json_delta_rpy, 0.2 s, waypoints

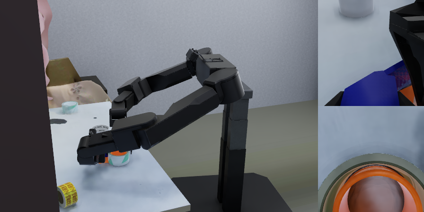R 543 107 45, 2 42 -91, 100 -3 0, 99. L 638 103 48, -15 -93 -34, -99 16 0, 43. Base. Camera 543 1593 796, -11 -93 -34, -99 12 0

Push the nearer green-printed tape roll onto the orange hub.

{"right": {"position": {"x": 0.9, "y": -0.8, "z": 0.9}, "rotation": {"roll": -0.2, "pitch": 0.0, "yaw": -0.2}, "grip": 1.00}, "left": {"position": {"x": 0.0, "y": -0.2, "z": 0.4}, "rotation": {"roll": -0.2, "pitch": 0.0, "yaw": 0.0}, "grip": 0.64}}
